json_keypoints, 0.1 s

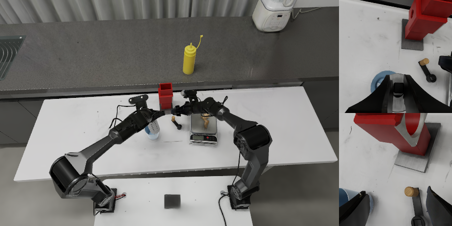R 387 -40 115, 35 60 -72, 40 -79 -46, 64. L 307 98 215, 60 -7 -80, 9 -98 16, 11. Camera -162 13 983, 53 -1 -85, -3 -100 -1
{"right": {"points": [345.0, -112.5, 200.8, 370.4, -7.1, 134.2, 404.3, -73.6, 95.2]}, "left": {"points": [234.4, 106.5, 310.6, 308.0, 82.4, 217.7, 305.2, 112.7, 212.7]}}

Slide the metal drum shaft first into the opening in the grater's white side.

{"right": {"points": [342.5, -124.5, 204.4, 375.6, -14.5, 147.5, 393.2, -84.8, 93.5]}, "left": {"points": [248.5, 109.5, 314.7, 315.9, 77.1, 220.3, 312.4, 95.7, 213.6]}}
